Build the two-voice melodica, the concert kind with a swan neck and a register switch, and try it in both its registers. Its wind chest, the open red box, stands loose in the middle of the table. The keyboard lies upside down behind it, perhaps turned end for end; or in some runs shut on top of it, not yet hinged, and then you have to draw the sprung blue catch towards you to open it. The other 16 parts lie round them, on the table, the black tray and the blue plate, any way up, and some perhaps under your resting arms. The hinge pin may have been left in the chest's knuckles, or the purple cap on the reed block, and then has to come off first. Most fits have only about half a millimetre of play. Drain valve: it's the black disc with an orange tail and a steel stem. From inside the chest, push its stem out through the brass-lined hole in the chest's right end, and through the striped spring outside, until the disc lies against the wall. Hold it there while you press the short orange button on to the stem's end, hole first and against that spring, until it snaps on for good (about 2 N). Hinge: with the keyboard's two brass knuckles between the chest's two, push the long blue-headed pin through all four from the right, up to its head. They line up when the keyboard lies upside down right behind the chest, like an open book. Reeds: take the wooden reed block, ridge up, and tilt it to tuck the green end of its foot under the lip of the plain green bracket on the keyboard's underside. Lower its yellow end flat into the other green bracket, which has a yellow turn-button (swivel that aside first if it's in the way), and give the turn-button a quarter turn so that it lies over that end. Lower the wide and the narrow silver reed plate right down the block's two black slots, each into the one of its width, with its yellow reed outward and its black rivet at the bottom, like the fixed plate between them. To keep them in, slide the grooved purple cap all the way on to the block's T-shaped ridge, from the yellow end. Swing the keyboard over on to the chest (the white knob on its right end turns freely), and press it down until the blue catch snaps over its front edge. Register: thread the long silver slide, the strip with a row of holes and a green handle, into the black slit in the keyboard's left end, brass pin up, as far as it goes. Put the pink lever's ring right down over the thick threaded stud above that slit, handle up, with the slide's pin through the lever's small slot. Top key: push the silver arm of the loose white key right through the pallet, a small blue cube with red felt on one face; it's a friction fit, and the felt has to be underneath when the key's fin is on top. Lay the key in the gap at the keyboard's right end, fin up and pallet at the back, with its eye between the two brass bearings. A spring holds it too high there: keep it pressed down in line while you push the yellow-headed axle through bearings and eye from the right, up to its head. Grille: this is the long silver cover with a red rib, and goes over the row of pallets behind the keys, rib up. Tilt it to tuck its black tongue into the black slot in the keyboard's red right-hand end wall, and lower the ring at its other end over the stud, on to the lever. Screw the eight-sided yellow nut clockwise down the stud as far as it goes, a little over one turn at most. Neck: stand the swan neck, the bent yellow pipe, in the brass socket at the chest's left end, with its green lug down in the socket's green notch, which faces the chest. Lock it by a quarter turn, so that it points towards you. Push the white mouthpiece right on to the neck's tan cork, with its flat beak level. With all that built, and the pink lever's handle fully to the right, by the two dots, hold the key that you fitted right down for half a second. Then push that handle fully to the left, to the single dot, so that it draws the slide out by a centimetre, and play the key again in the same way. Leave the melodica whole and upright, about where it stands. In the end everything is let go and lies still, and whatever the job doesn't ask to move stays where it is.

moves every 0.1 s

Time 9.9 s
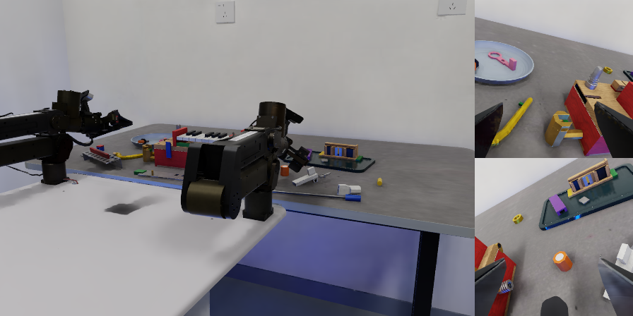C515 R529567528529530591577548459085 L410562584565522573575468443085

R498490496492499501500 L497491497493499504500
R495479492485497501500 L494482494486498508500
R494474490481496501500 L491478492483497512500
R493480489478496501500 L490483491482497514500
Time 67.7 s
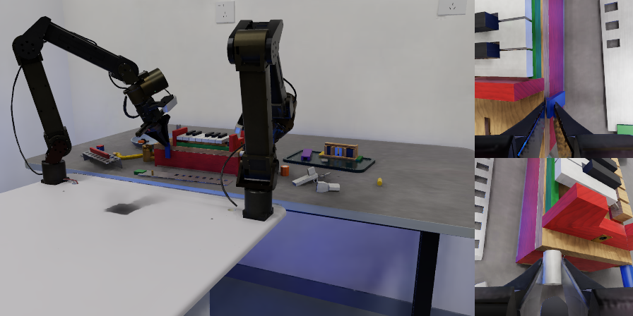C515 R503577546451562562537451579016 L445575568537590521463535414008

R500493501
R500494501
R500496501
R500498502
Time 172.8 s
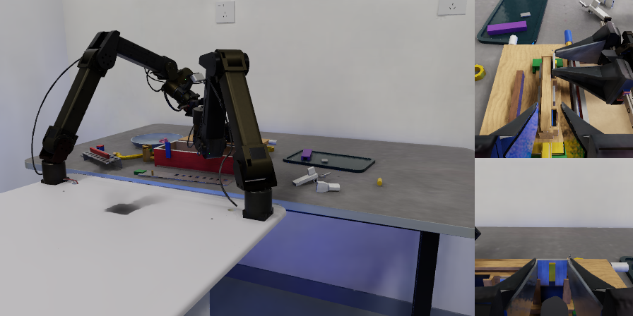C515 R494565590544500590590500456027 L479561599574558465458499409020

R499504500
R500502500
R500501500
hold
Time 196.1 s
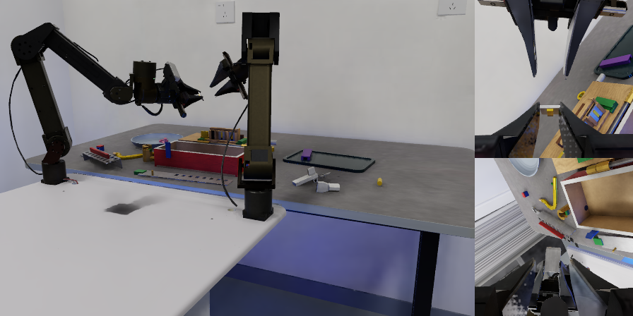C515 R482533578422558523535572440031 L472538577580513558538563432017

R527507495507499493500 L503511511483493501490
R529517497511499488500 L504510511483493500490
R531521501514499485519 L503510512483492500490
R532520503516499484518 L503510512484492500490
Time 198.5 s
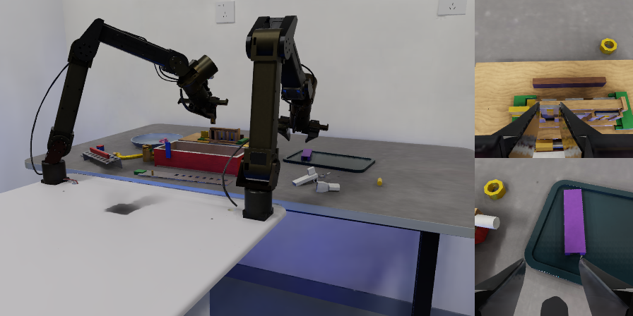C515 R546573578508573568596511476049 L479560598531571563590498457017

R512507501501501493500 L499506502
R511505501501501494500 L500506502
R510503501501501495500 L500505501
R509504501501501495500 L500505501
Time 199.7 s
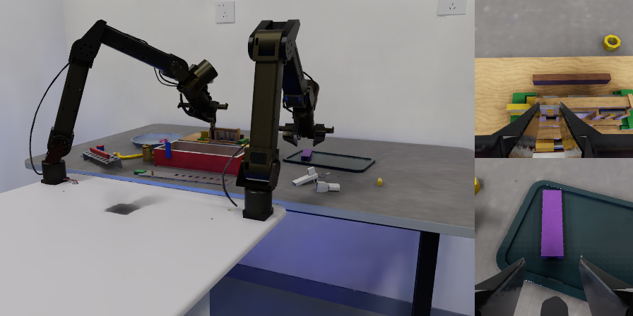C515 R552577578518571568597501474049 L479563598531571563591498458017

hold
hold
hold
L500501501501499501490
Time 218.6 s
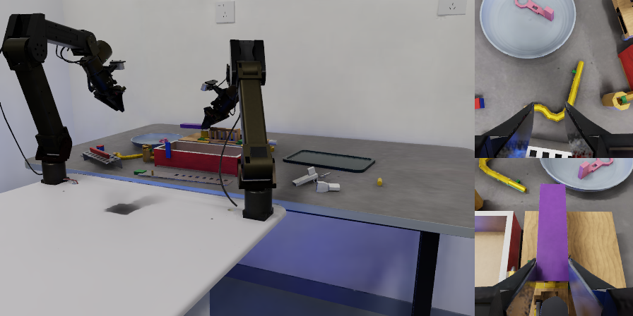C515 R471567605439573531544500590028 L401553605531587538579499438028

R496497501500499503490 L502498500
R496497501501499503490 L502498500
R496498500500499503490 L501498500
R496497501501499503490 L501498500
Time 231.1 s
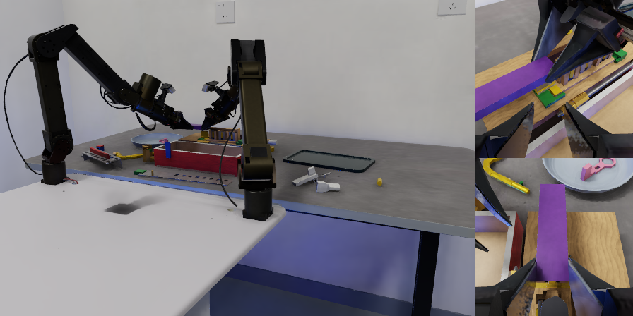C515 R471567604436571530543501590028 L461567596575551542550498413028

R497495502501499503490
R497495502501499503490
R497496501501499503490
R497498500500499503490
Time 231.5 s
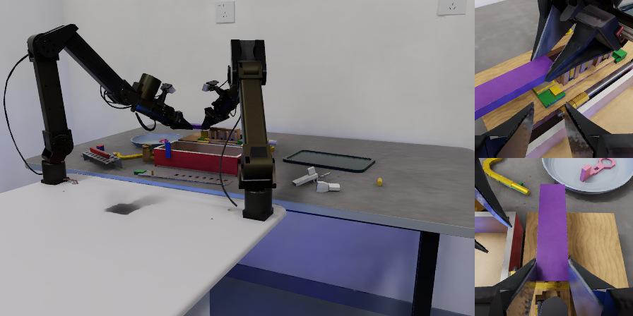C515 R471567605436571530543501590028 L461567596575551542550498413028

R497497501501499503490
R497496501501499503490
R497496502501499503490
R497495502501499503490
R497496501501499503490
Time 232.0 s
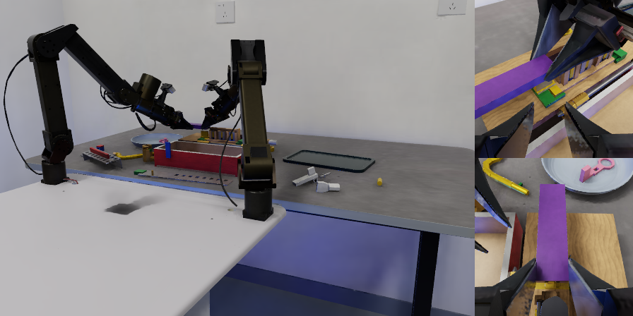C515 R471567605436571530543500590028 L461567596575551542550498413028

R497497501501499503490
R497497501501499503490
R497495502501499503490
R497495502501499503490
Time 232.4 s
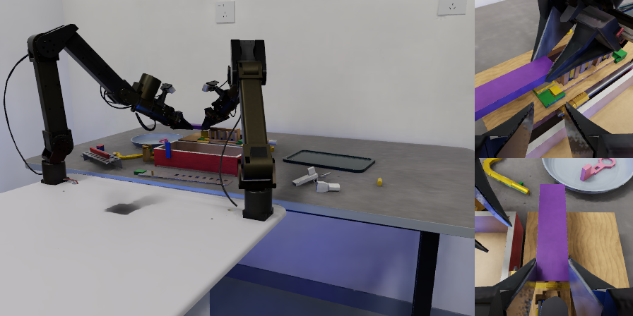C515 R471567605436571530543500590028 L461567596575551542550498413028

R497496501501499503490
R497498501501499503490
R497497501501499503490
R497495502501499503490
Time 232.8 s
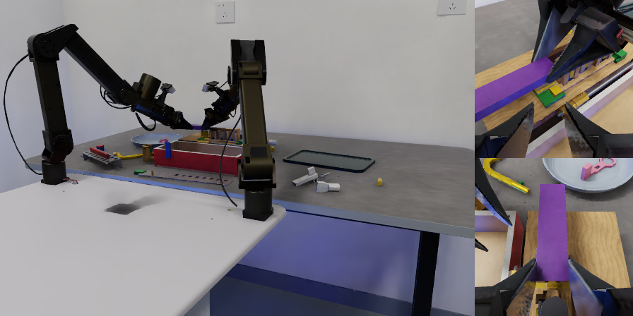C515 R471567604436571530543501590028 L461567596575551542550498413028

R497495502501499503490
R497496501501499503490
R497497501501499503490
R497497501501499503490
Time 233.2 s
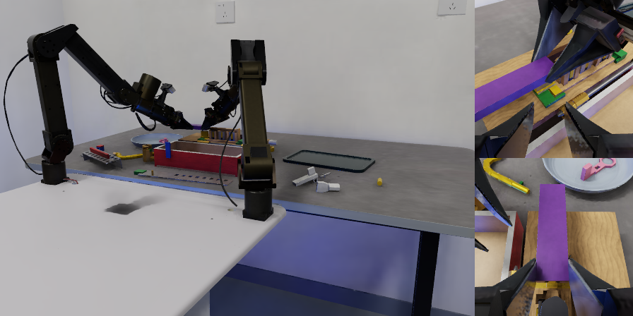C515 R471567604436571530543501590028 L461567596575551542550498413028

R497495502501499503490
R497495502501499503490
R497496501501499503490
R497498501501499503490
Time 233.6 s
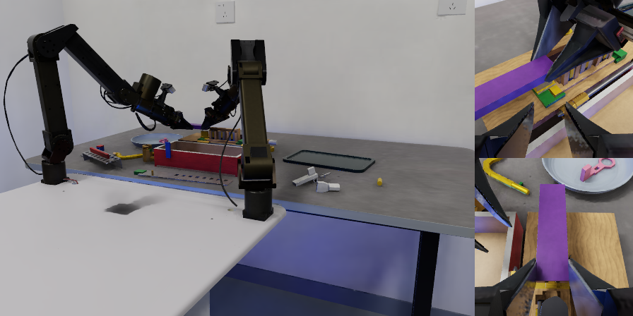C515 R471567604436571530543501590028 L461567596575551542550498413028

R497497501501499503490
R497495502501499503490
R497495502501499503490
R497495502501499503490
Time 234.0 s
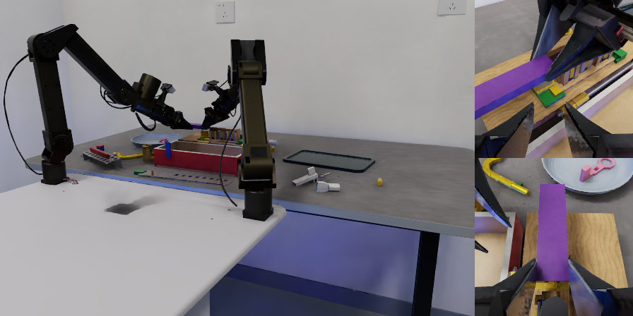C515 R471567605436571530543500590028 L461567596575551542550498413028

R497497501501499503490
R497497501501499503490
R497497501501499503490
R497495502501499503490
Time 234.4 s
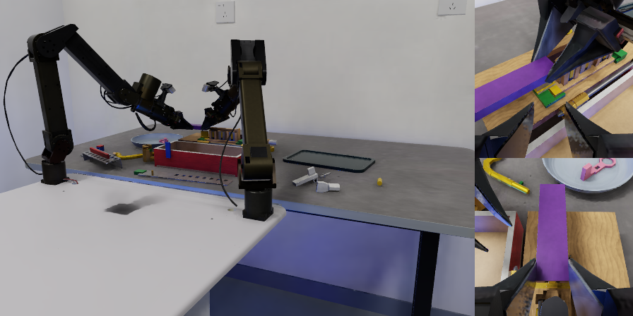C515 R471567604436571530543501590028 L461567596575551542550498413028

R497495502501499503490
R497496501501499503490
R497498500501499503490
R497497501501499503490
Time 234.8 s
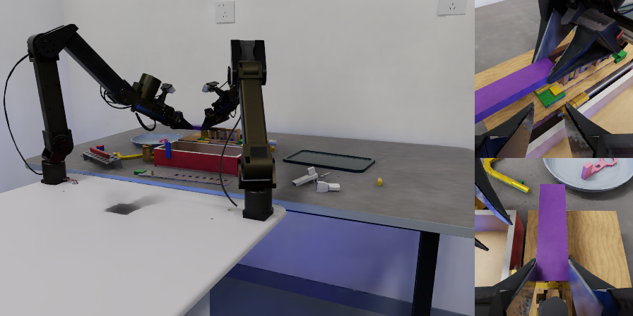C515 R471568604436571530543501590028 L461567596575551542550498413028

R497494503502499503490
R497493503502499503490
R497495502501499503490
R497495501501499503490
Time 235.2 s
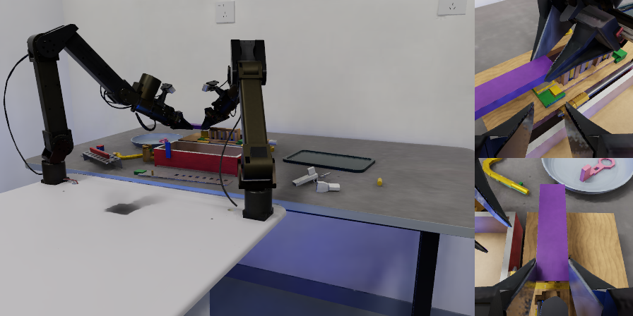C515 R471567605436571530543500590028 L461567596575551542550498413028

R497496501501499503490
R497497501501499503490
R497496501501499503490
R497495501501499503490
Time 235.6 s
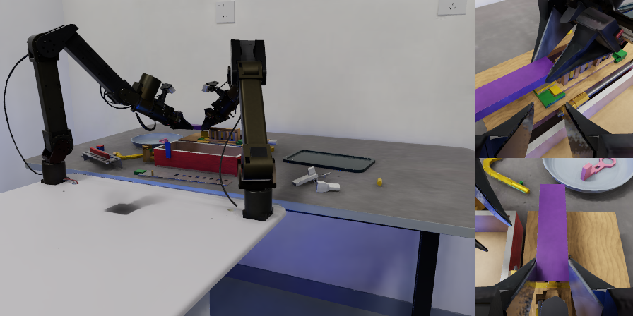C515 R471567604436571530543501590028 L461567596575551542550498413028

R497495502501499503490
R497495502501499503490
R497496501501499503490
R497497500500499503490
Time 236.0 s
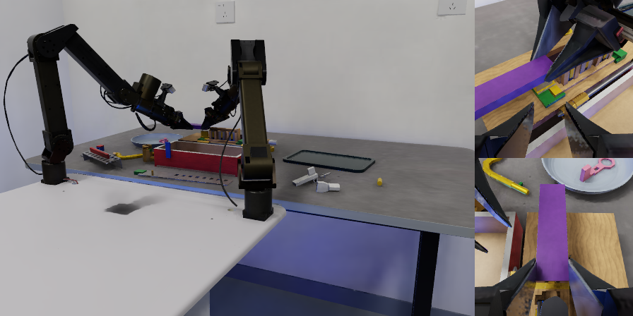C515 R471567605436571530543500590028 L461567596575551542550498413028

R497497501501499503490
R497496501501499503490
R497496501501499503490
R497495502501499503490
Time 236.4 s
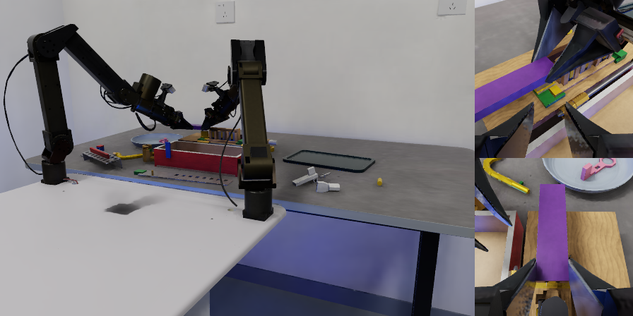C515 R471567604436571530543501590028 L461567596575551542550498413028

R497495502501499503490
R497496501501499503490
R497498501501499503490
R497497501501499503490
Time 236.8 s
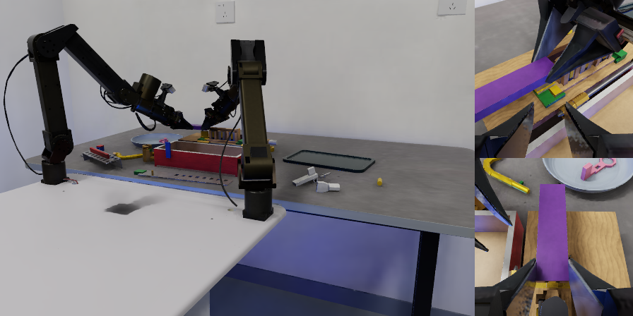C515 R471567604436571530543501590028 L461567596575551542550498413028

R497495502501499503490
R497495502501499503490
R497496501501499503490
R497497501501499503490
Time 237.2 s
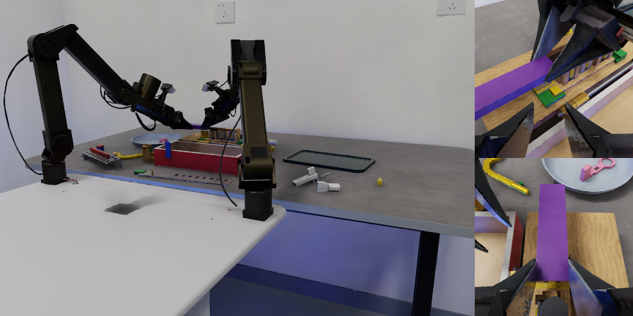C515 R471567604436571530543501590028 L461567596575551542550498413028

R497496501501499503490
R497495502501499503490
R497495502501499503490
R497496501501499503490
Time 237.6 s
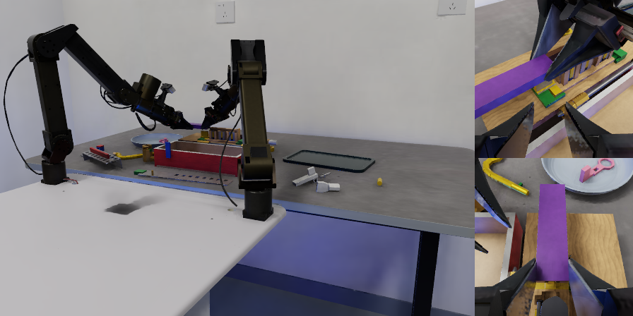C515 R471567605436571530543500590028 L461567596575551542550498413028

R497498500500499503490
R497497501501499503490
R497496501501499503490
R497496502501499503490
R497495502501499503490
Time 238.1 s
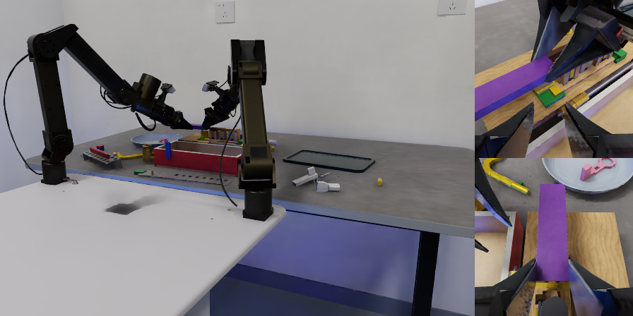C515 R471567605436571530543500590028 L461567596575551542550498413028

R497496501501499503490
R497497501501499503490
R497497501501499503490
R497495502501499503490
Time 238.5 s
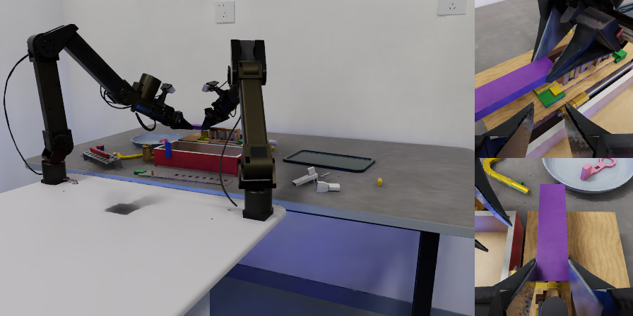C515 R471567604436571530543501590028 L461567596575551542550498413028

R497495502501499503490
R497496501501499503490
R497498500500499503490
R497497501501499503490
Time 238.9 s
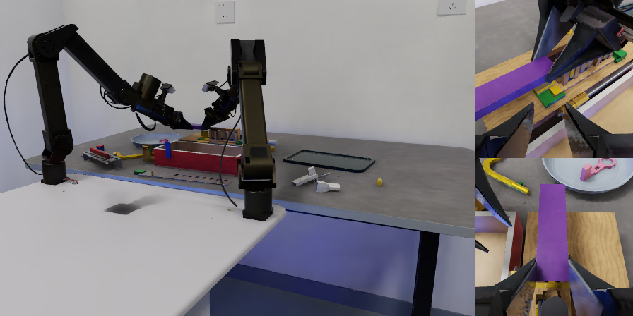C515 R471567604436571530543501590028 L461567596575551542550498413028

R497496501501499503490
R497496502501499503490
R497495502501499503490
R497496501501499503490
R497497501501499503490
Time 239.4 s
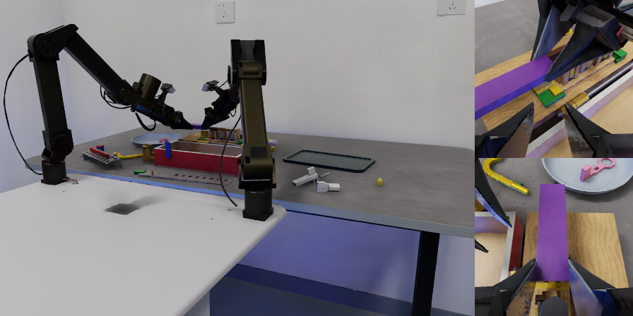C515 R471567604436571530543501590028 L461567596575551542550498413028

R497497501501499503490
R497495502501499503490
R497495502501499503490
R497496501501499503490
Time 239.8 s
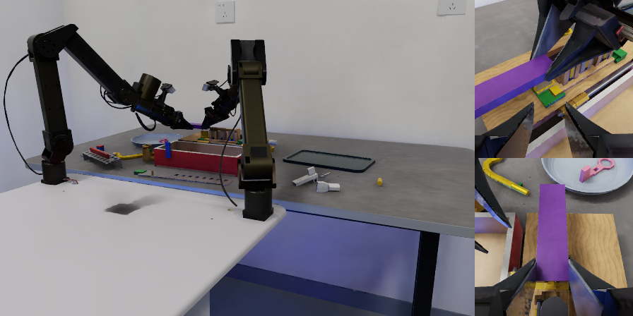C515 R471567605436571530543500590028 L461567596575551542550498413028

R497498500501499503490
R498497501501499503490
R500494502502499503490
R501493501502499503490
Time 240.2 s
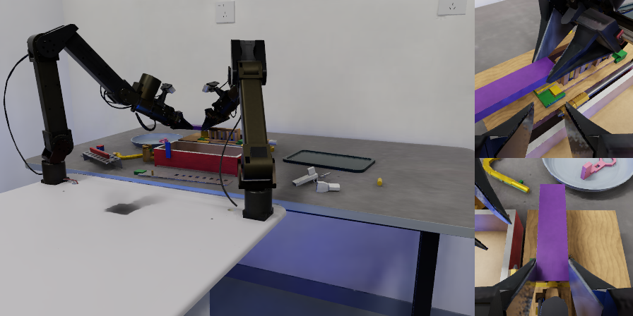C515 R471568604436571530543501590028 L461567596575551542550498413028

R501494500502499502490
R500494500502499502490
R500494500503499502490
R502495500503499502490
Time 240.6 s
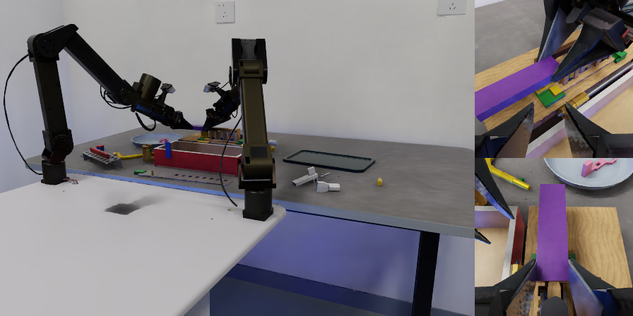C515 R472568603436571530543500590028 L461567596575551542550498413028

R503494500503499502490
R504494499502499502490
R506495499
R508495498
